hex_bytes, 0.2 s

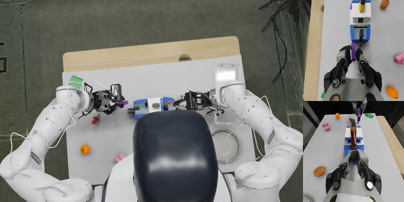R 101 1527 240, -93 35 -9, -10 0 100, 11. L -126 1520 243, 75 66 7, 10 -1 -99, 12. Camera 1625, 0 99 16, 100 0 0

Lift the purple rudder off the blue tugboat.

800800800800800800FFF7897877F78006287F8FFF
